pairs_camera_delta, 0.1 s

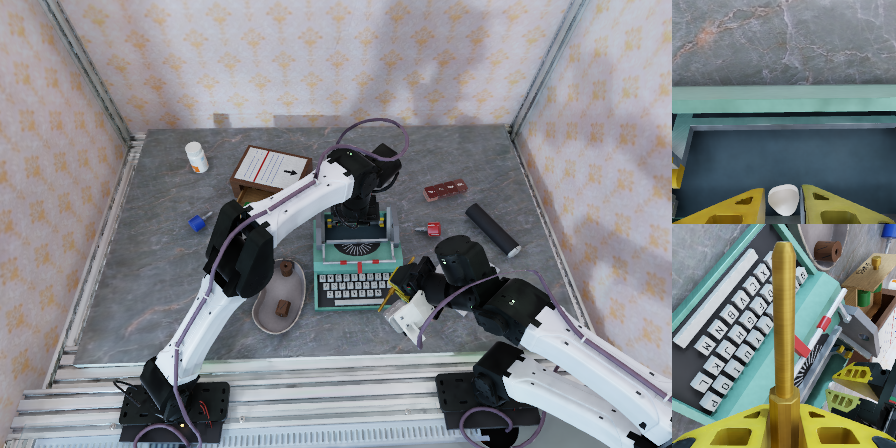R 116 115 785, -63 1 78, -54 -73 -43, 9. L 40 -6 929, 0 34 94, 100 -4 1, 11. Camera 866, 1 -56 -83

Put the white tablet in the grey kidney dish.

R: position x=+0 y=+0 z=+0 grip=-9 | L: position x=-19 y=-12 z=-54 rotation rx=-1.4 ry=+0.2 rz=+0.0 grip=-3
